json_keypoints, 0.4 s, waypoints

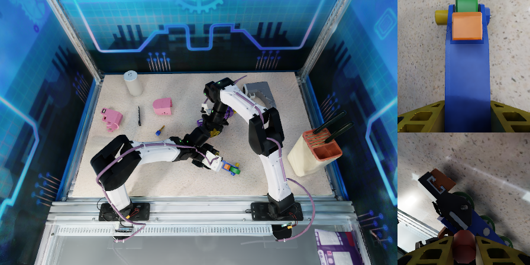R 304 -39 101, -38 31 -87, 23 -88 -41, 16. L 208 -62 52, 6 -62 -78, -79 45 -41, 33. Camera -164 -8 951, 49 1 -87, 0 -100 -2
{"right": {"points": [349.3, -76.0, 206.0, 300.1, -23.0, 108.5, 308.4, -55.1, 93.7]}, "left": {"points": [201.6, 13.3, 145.2, 187.4, -49.8, 40.8, 229.1, -73.4, 62.6]}}

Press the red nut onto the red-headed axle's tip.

{"right": {"points": [350.3, -75.5, 204.2, 302.8, -29.6, 103.4, 307.7, -48.5, 94.8]}, "left": {"points": [193.9, 21.8, 135.2, 207.8, -57.7, 44.4, 233.0, -72.9, 69.9]}}
